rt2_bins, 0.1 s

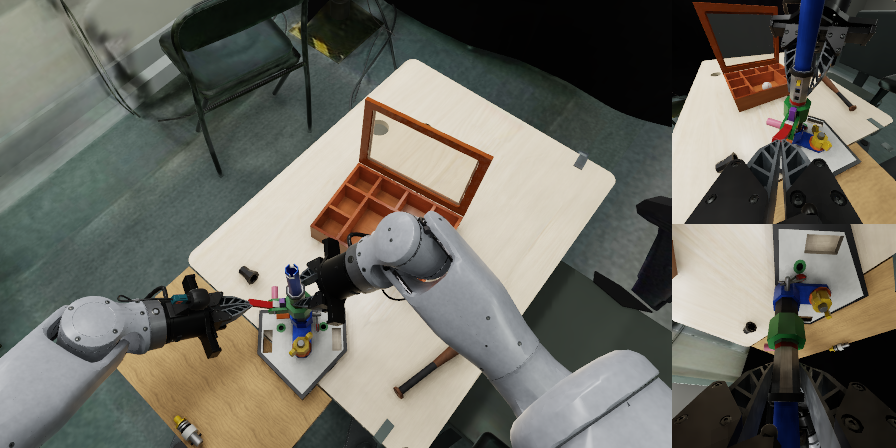R 357 -91 147, 29 63 -71, -91 42 0, 26. L 389 -8 120, -5 -84 -54, -100 5 1, 0. Camera 91 -19 902, 41 -23 -88, -48 -88 0

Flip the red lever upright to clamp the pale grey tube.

0 128 128 128 128 128 128 255 126 125 131 128 128 128 255
